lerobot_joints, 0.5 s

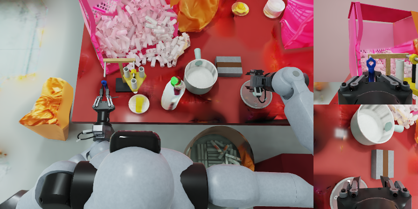R joints 17 0 -54 104 5 -8 -57, 473 -445 181, 46 12 -88, 88 3 47, 49. L joints 80 -48 7 -127 -18 -5 -54, 435 179 198, 100 3 0, 3 -100 1, 14. Camera -39 -33 1208, 36 -1 -93, 0 -100 1
{"right_j1.pos": 16.5, "right_j2.pos": -0.2, "right_j3.pos": -53.9, "right_j4.pos": 103.8, "right_j5.pos": 4.8, "right_j6.pos": -7.8, "right_j7.pos": -57.3, "right_grip.pos": 54, "left_j1.pos": 80.4, "left_j2.pos": -48.2, "left_j3.pos": 6.8, "left_j4.pos": -126.7, "left_j5.pos": -18.0, "left_j6.pos": -5.4, "left_j7.pos": -53.7, "left_grip.pos": 15}

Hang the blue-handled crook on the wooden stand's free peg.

{"right_j1.pos": 8.3, "right_j2.pos": 12.3, "right_j3.pos": -52.0, "right_j4.pos": 62.5, "right_j5.pos": 27.8, "right_j6.pos": 0.3, "right_j7.pos": -71.9, "right_grip.pos": 62, "left_j1.pos": 80.4, "left_j2.pos": -48.2, "left_j3.pos": 6.8, "left_j4.pos": -126.7, "left_j5.pos": -18.0, "left_j6.pos": -5.4, "left_j7.pos": -53.7, "left_grip.pos": 0}
